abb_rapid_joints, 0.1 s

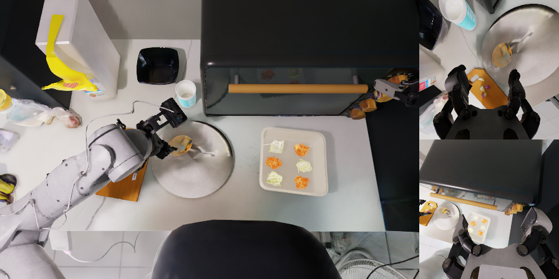R joints -83 16 127 -107 21 12 64, 459 -354 420, 78 21 -59, 26 -97 0, 120. L joints 33 -43 -46 -122 32 3 -87, 425 150 130, 42 -23 -88, -76 -62 -20, 86. Camera 188 14 877, 29 0 -96, 1 -100 0
T_ROB_R: MoveAbsJ [-83.5,16.0,127.0,-106.5,20.6,12.4,64.5], vmax, fine, tool0;
T_ROB_R: g_MoveTo 120.2;
T_ROB_L: MoveAbsJ [33.5,-43.1,-45.7,-121.8,31.8,2.8,-87.1], vmax, fine, tool0;
T_ROB_L: g_MoveTo 85.9;

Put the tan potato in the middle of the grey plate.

T_ROB_L: MoveAbsJ [9.5,-46.7,-21.8,-109.9,18.0,-1.4,-87.7], vmax, fine, tool0;
T_ROB_L: g_MoveTo 85.6;
